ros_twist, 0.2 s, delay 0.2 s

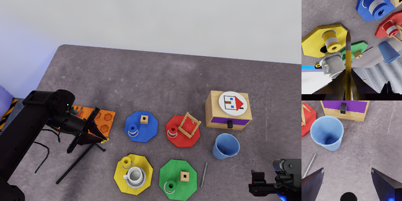R 294 -314 200, 57 8 -82, 14 -99 0, 69. L 353 189 148, -10 -75 -66, 78 -47 42, 7. Camera 152 -4 782, 51 7 -86, 12 -99 -1

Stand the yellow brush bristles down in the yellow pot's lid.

right_twist: {linear: {x: 0.000, y: 0.000, z: 0.000}, angular: {x: 0.00, y: 0.00, z: 0.00}}
right_gripper: {position: 0.070}
left_twist: {linear: {x: -0.049, y: -0.101, z: -0.050}, angular: {x: 0.00, y: 0.63, z: 0.12}}
left_gripper: {position: 0.000}
